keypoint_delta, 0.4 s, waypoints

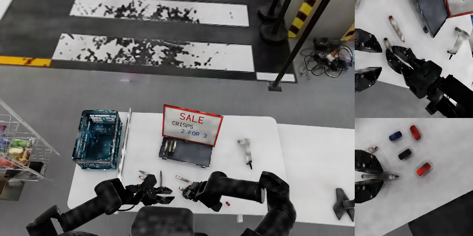R 71 1362 288, -28 94 19, -57 0 -82, 10. L -16 1283 254, 78 62 11, 36 -29 -89, 29. Camera 1380, 1 88 48, 100 -2 0

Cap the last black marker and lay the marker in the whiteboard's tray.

R505466508486498487496497503 L500500500502498496499501504
